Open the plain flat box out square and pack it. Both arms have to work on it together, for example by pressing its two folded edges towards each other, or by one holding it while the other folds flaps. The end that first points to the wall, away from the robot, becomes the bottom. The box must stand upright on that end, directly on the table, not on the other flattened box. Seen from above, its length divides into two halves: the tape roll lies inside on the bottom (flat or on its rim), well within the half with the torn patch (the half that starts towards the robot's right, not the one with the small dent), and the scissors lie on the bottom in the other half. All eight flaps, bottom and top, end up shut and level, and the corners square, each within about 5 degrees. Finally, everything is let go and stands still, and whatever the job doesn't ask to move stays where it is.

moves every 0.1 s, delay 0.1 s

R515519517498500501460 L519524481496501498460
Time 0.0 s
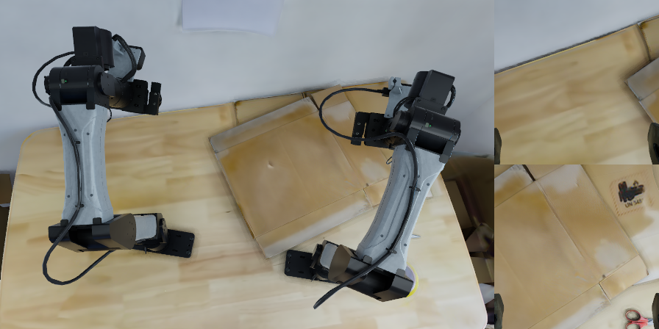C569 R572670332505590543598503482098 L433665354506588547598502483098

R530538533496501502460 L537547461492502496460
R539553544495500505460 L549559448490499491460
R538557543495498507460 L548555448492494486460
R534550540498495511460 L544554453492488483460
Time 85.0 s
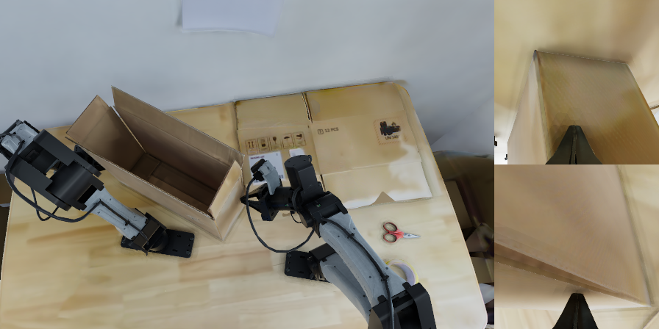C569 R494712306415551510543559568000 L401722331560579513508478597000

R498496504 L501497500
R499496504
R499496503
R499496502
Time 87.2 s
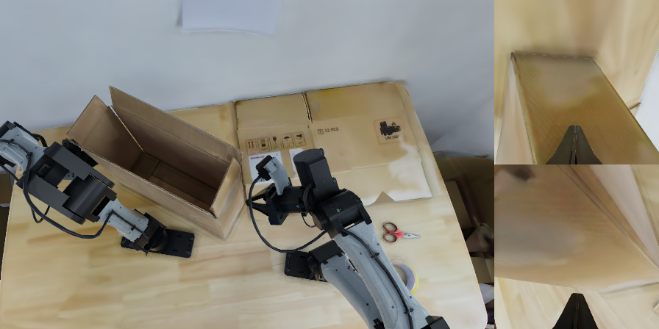C569 R498684297417555507544558568000 L398709334545583534506459591000

R495450500501504496500 L484430511523492529500
R489461505498505495500 L487449509516493521500
R486466508497507494500 L488473507509496511500
R492484510497508494500 L488494506504497504500
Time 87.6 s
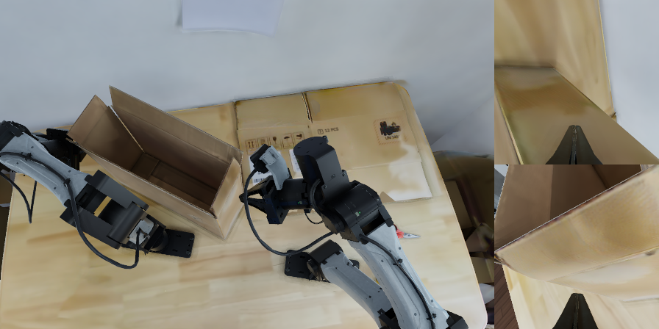C569 R493664295415553506540557572000 L397693335522583552512445583000

R500501511497508494500 L488499505502499502500
R505511509497508494500 L488499505502499503500
R505510508498506494500 L488499505502499503500
R505510507499505495500 L490498504502500503500
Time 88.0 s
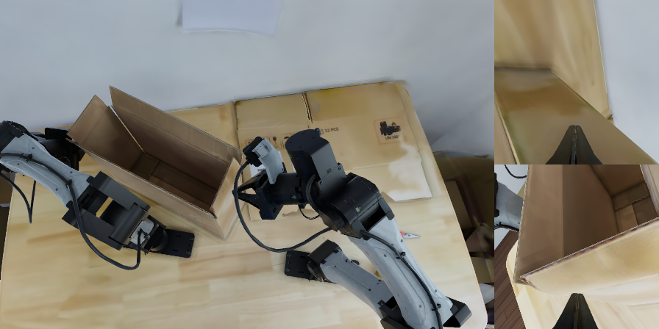C569 R491662296416554507543558569000 L396693336521582553512444582000

R505509507499505495500 L494498502
R504508505500504496500 L496498502
R503507504500503497500 L498499502
R502505502
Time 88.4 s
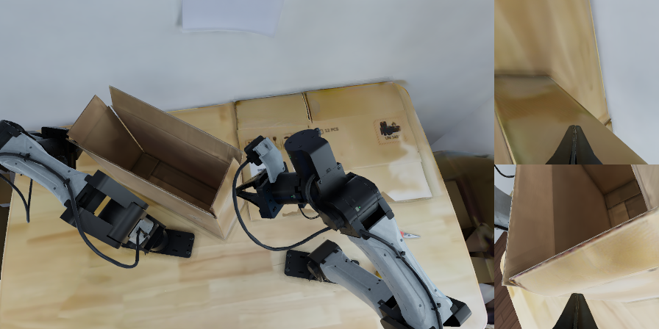C569 R492663297418557511548556568000 L394692336520582554512444582000

R501504501
R500504500
R500503499
R500503499
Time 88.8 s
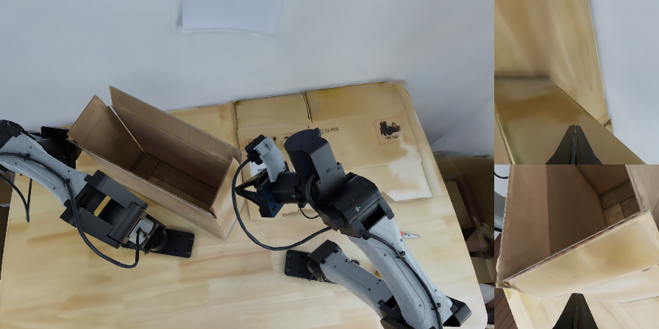C569 R493663298419557512549555567000 L394692336520582554513444582000

R500503499
R500503499
R500503499
R500502499
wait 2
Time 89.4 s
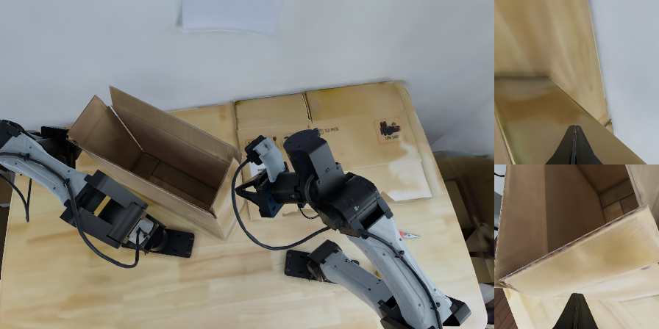C569 R493664298419558511549556567000 L394692336520582554513444582000

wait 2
R490501505
R481503511
R476506515
R477511517
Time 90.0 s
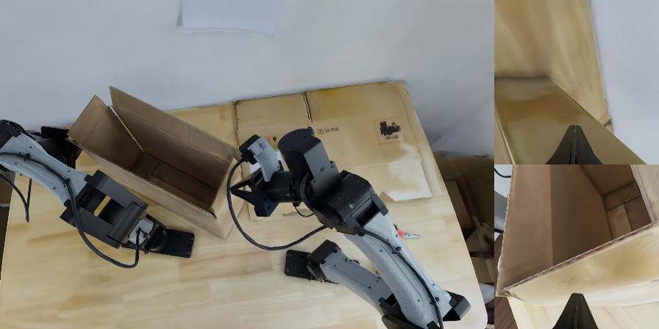C569 R488664299418557510547556568000 L394692336520582554513444582000

R485509512
R489510510
R491512510
R492511509
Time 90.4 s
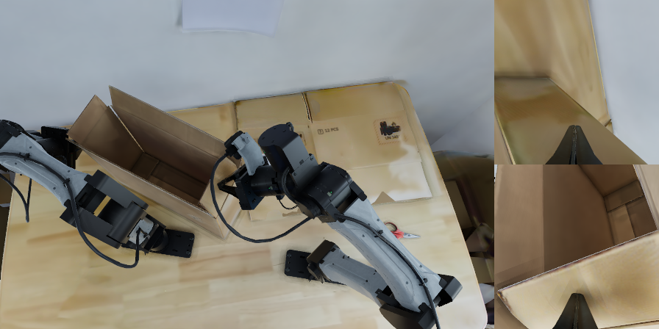C569 R483668302419558509547557567000 L394692336520582554513444582000

R493511508
R494509507
R495509506
R496509506
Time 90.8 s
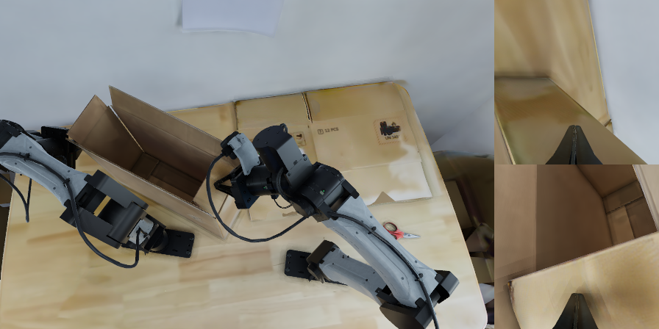C569 R481671303419558509548557567000 L394692336520582554513444582000

R496510506
R497510505
R498507505
R499504504
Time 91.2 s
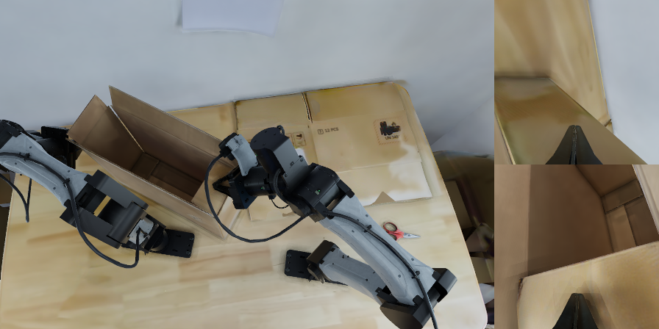C569 R480673303419558509548557567000 L394692336520582554513444582000

R499502504
R499501504
R499501504
R499501504
R499501504
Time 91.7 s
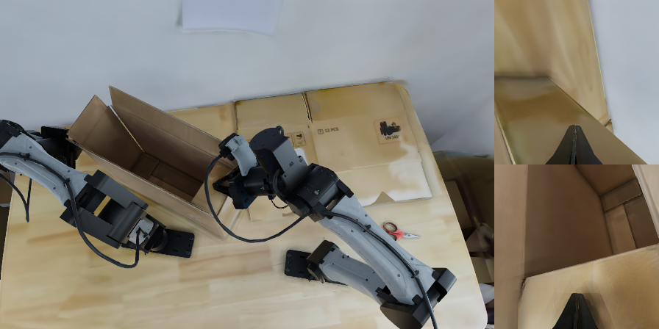C569 R480674304419558509548557567000 L394692336520582554513444582000

R499501503
hold
hold
hold
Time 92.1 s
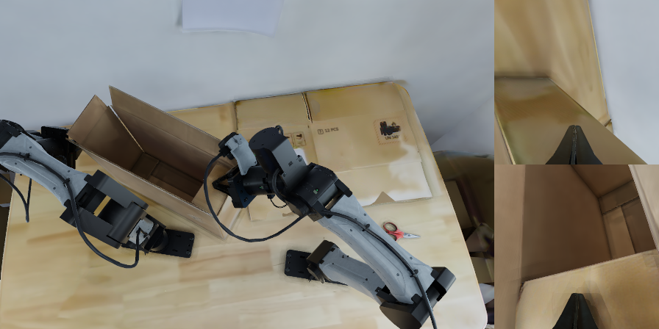C569 R480674304419558510549556567000 L394692336520582554513444582000

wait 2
R509488494498509493500
R518477488496518487500
R541471489496532487500
R559470498500544492500
R578477503502550497500
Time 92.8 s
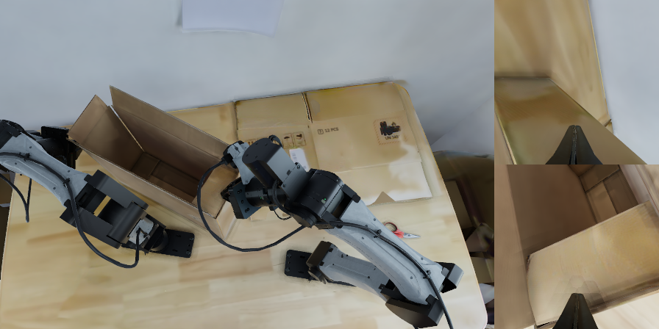C569 R490672297436574519572549550000 L394692336520582554513444582000

R587478505505551502500
R593487512506552504500
R595494516505551504500
R594506519504552503500
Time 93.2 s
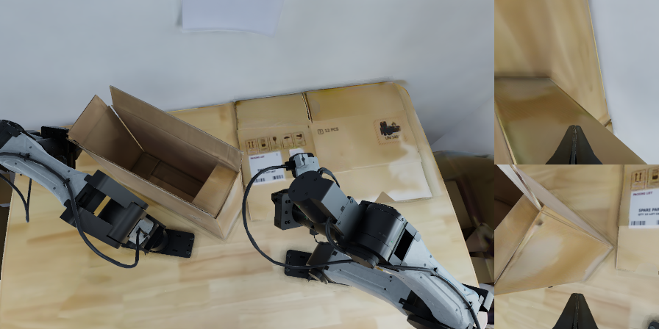C569 R519668298455572553587549509000 L394692336520582554513444582000

R588517514501548500500
R577523506499539499500
R565524503499528500500
R549523500499517501500
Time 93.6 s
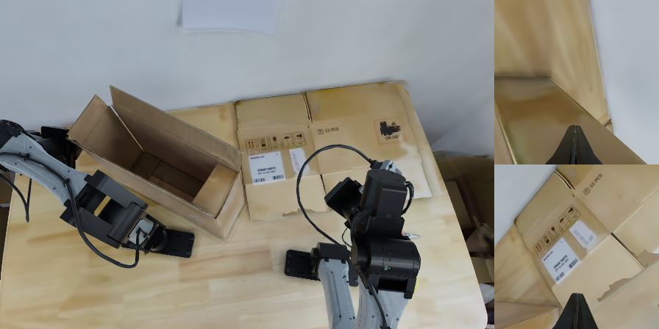C569 R555676302505574567568546444000 L394692336520582554513444582000

R542522500497513501500
R540524495493514503500
R543526487489519504500
R543530475487519505500
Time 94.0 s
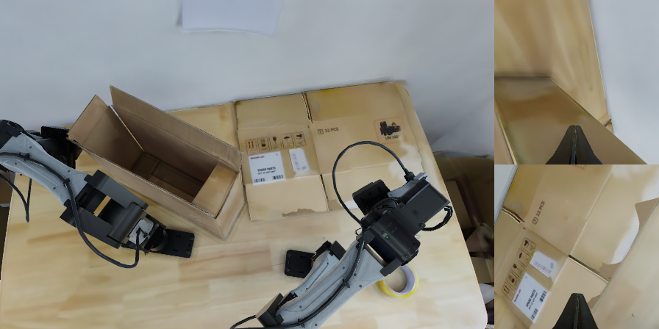C569 R570685300517580558550543425000 L394692336520582554513444582000

R544533465486518505500
R541538455485517506500
R537540449485516507500
R532542441484518509500
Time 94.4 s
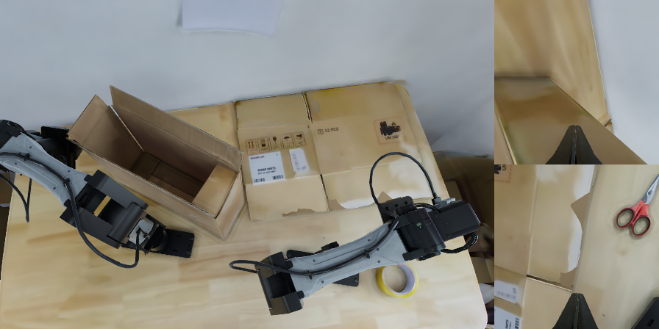C569 R584698287521590538522534409000 L394692336520582554513444582000

R527544435482521512500
R520546429477523516500
R515547424473524520500
R507530446480516515500
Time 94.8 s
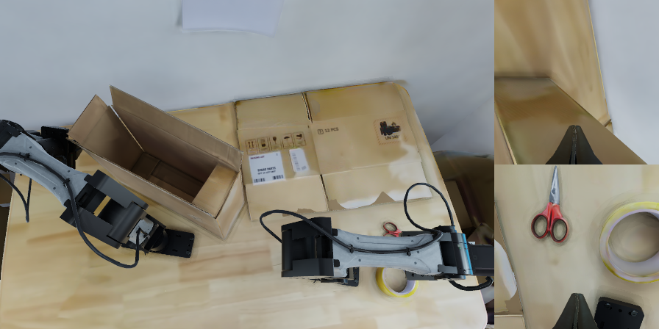C569 R593713266511598514491515401000 L394692336520582554513443581000

R500514469488509508500
R499499486494504501500
R500497493497502499500
R500497496
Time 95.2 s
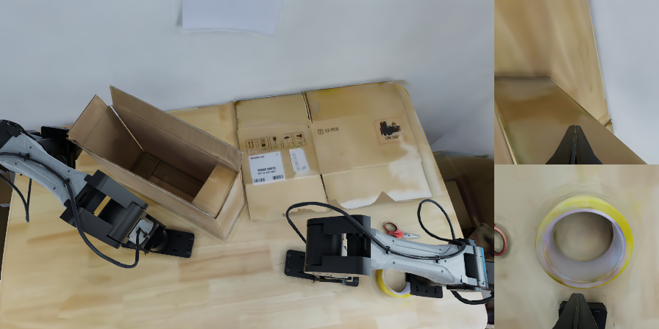C569 R593717259503600503485503401000 L394692336520582554513443581000

R501497497
R501497498
R501497499
R501497500
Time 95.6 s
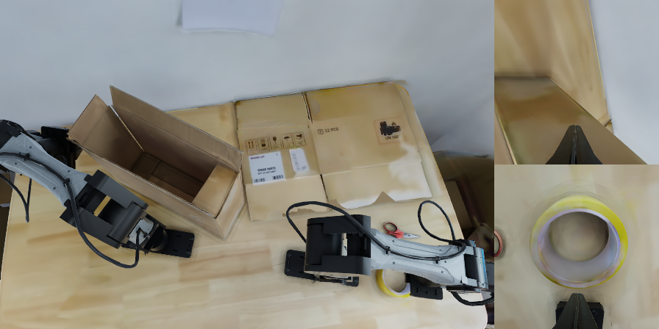C569 R593717258503600502484503401000 L394692336520582554513443581000

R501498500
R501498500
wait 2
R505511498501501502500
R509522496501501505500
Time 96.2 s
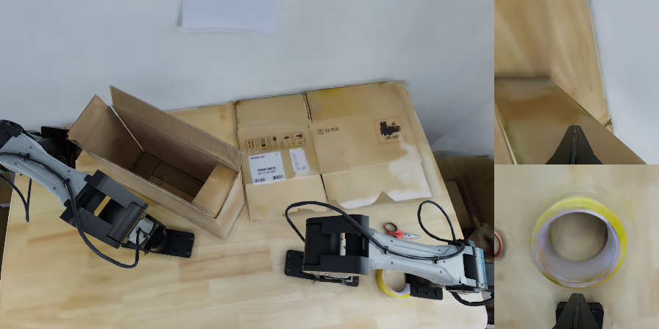C569 R594717258504600502483503401000 L394692336520582554513443581000

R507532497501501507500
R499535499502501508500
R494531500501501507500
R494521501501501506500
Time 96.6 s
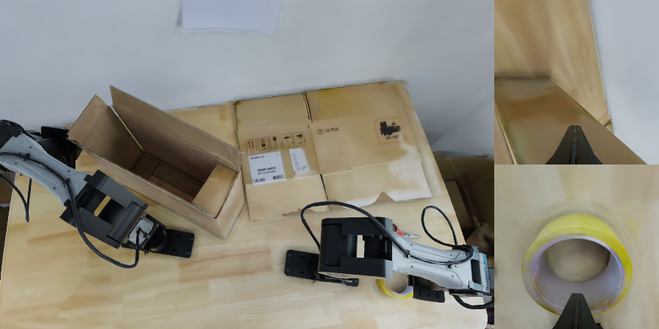C569 R597725256501600503482503402000 L394692336520582554513443581000

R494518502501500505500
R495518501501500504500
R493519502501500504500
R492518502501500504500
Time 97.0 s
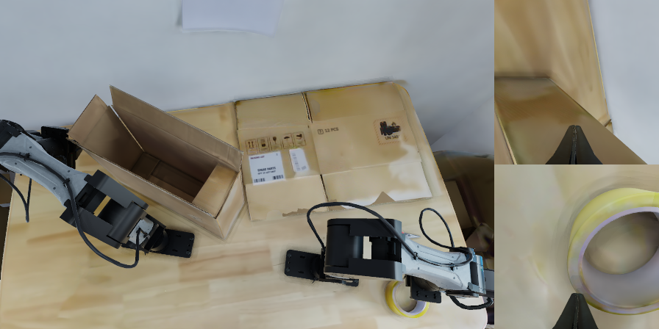C569 R597729256500600503481503402000 L394692336520582554513443581000

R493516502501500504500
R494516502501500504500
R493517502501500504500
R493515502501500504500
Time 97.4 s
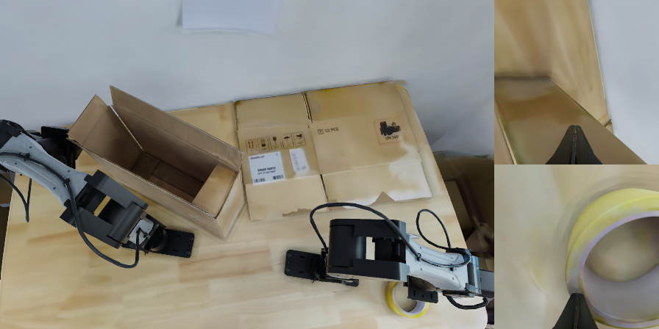C569 R597732256500600503481503402000 L394692336520582554513443581000

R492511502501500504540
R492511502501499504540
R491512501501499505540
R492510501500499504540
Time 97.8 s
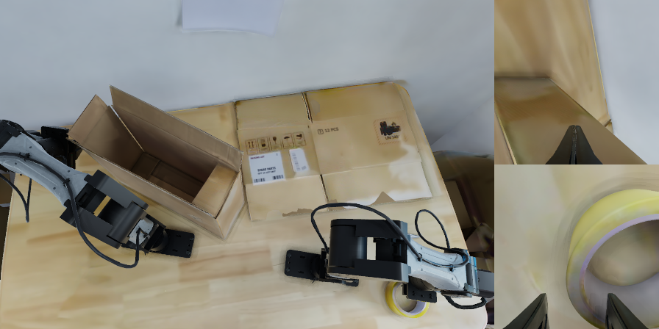C569 R597733257500600503481503402048 L394692336520582554513443581000

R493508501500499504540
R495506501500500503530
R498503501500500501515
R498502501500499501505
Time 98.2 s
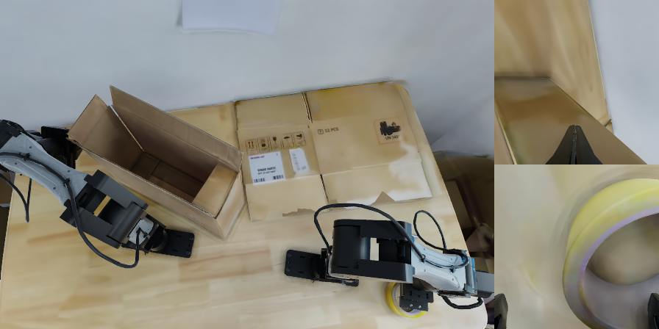C569 R595735257497600503481503402097 L394692336520582554513443581000

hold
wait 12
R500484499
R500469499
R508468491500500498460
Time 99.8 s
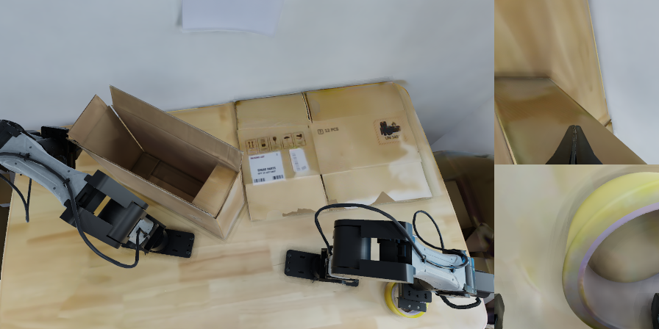C569 R592733257491600504481502402097 L394692336520582554513443581000

R520472482499500493460
R519483474499500494460
R516490473499499497461
R515495475500498498472
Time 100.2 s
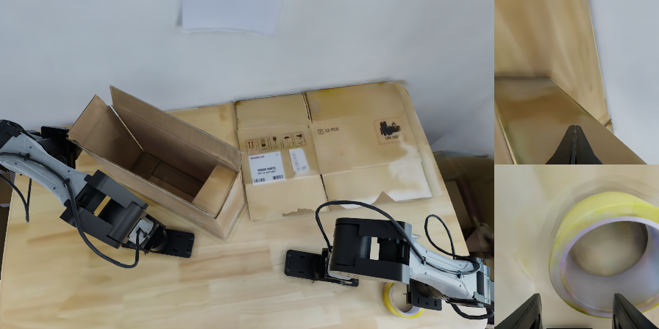C569 R597728251495600504479503402028 L394692336520582554513443581000

R514496478500498498491
R513501485499498497500
R512504491499498496500
R509503495499499496500
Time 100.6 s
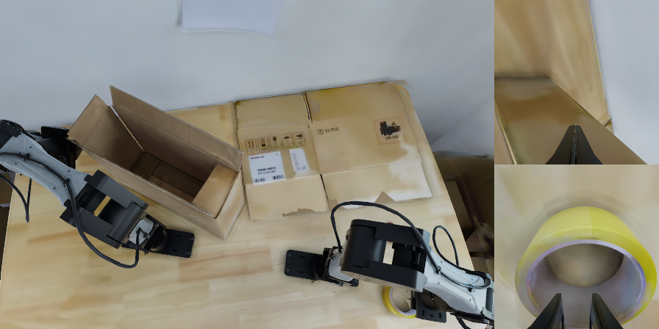C569 R599730246495600504481503402020 L394692336520582554513443581000

R504505497
R500507498
R498509499
R498509499
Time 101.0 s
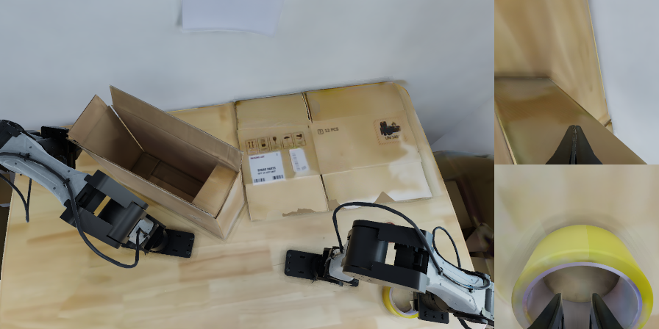C569 R601732246498600503482503402020 L394692336520582554513443581000

R498509499
R498508499
R499505499
R499502499
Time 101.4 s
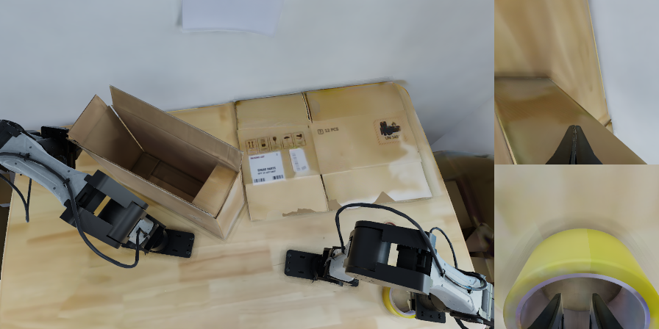C569 R600735246497600503482503402020 L394692336520582554513443581000

R499501498500501500540
R499500498500501500540
R499500498501501500540
R500500499501501500540
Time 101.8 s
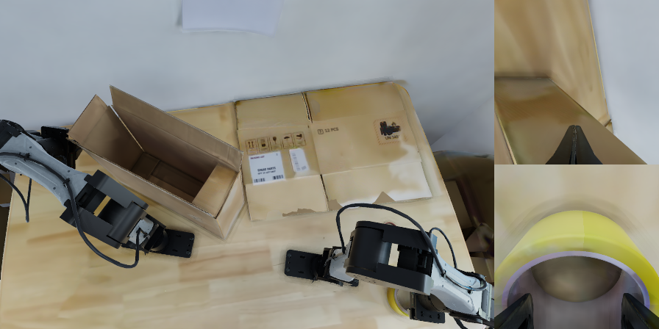C569 R600735246498600503482503402060 L394692336520582554513443581000

R499501499501501501537
R499501499501501501537
R499501499501501501537
R499501499501501501537
R499501499501501501537
R499501499501501501537
R499501499501501501537
R499501499501501501537
R499501499501501501537
R499501499501501501537
R499501499501501501537
R499501499501501501537
R499501499501501501537
R499501499501501501537
R499501499501501501537
R499481499501501501537
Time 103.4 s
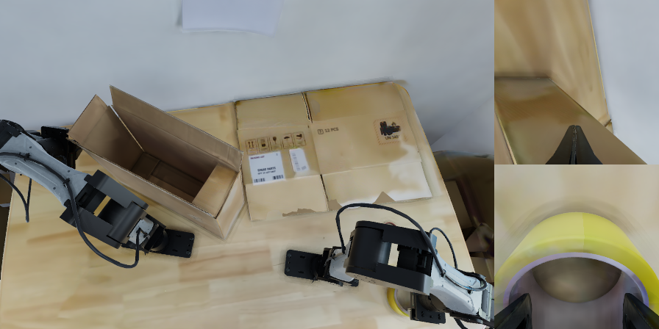C569 R600735246498600503482503402061 L394692336520582554513443581000

R499462499501501501537
R503447498500501498536
R511438495498501493527
R511437500497493483500
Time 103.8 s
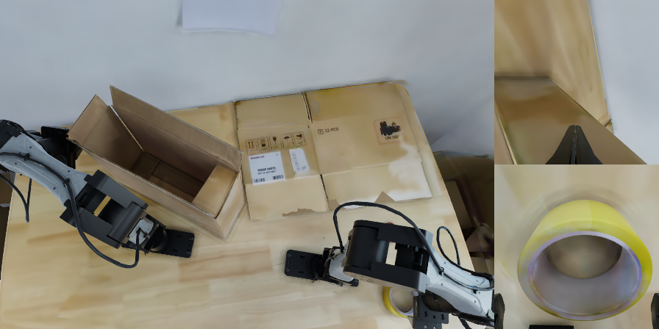C569 R598723246492600505481504402097 L394692336520582554513443581000

R507440506497485475500
R496440527499476472500
R488440546502469472500
R479443568506463473500
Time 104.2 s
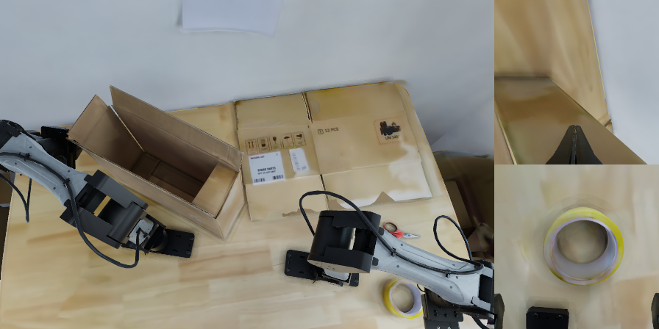C569 R596706251516599501501501400097 L394692336520582554513443581000

R473446581509459473500
R468450583513458474500
R466453579516459475500
R460452576519460477500
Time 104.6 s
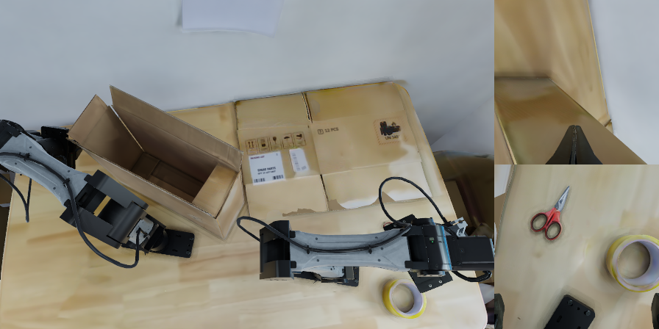C569 R587692275538590522548502412097 L394692336520582554513443581000

R453452575521461479500
R448451561520466485500
R447452543517473492500
R452456520514477496500
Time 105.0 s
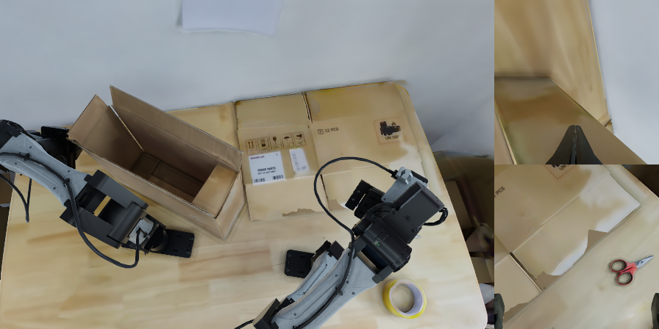C569 R569680300528577558589502454097 L394692336520582554513443581000

R456458507514478498500
R455460499515473499500
R452461498517468500500
R448463495515463501500
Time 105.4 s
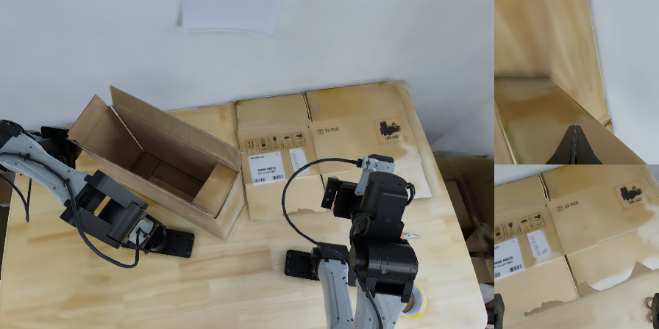C569 R553670304505568573599503490097 L394692336520582554513443581000

R443464494513460502500
R438463490510457503500
R437465488507458503500
R439469486503461503500
